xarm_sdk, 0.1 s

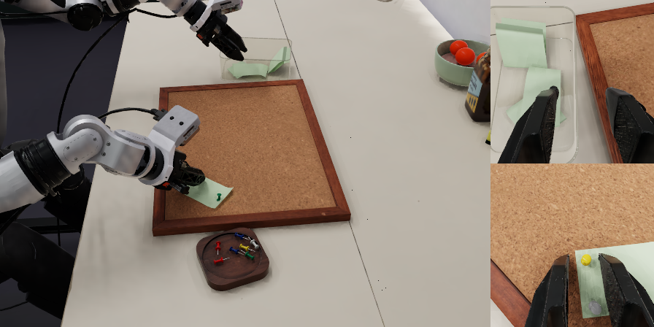R 344 -98 27, 53 51 -68, 70 -71 1, 23. L 444 222 73, 72 -15 -68, -19 -98 2, 37. Camera 379 -729 571, 6 77 -64, 100 -8 -1
right.set_servo_cartesian([343.6, -97.9, 26.8, 179.4, -47.3, 45.2])
right.set_gripper_position(242)
left.set_servo_cartesian([443.9, 221.7, 73.2, 178.7, -47.3, -9.9])
left.set_gripper_position(380)

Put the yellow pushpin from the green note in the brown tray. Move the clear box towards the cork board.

right.set_servo_cartesian([343.8, -97.9, 26.8, 179.3, -47.3, 45.3])
right.set_gripper_position(232)
left.set_servo_cartesian([444.9, 221.9, 75.1, 179.1, -47.5, -10.2])
left.set_gripper_position(378)
